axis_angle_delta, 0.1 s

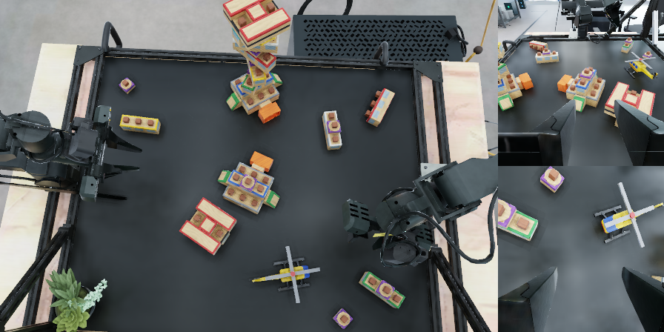R -135 -246 140, -35 38 -86, 18 93 33, 57. L 0 235 202, -1 -94 -33, -100 1 1, 34. Camera -223 -13 959, 28 2 -96, 5 -100 0

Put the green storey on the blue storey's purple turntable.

right position: -3.3 -1.5 -1.7; rotation: -0.20 -0.34 0.92 20.9; gripper: 5.8
left position: 0.0 0.0 0.0; rotation: -0.64 -0.14 0.75 0.1; gripper: 3.4
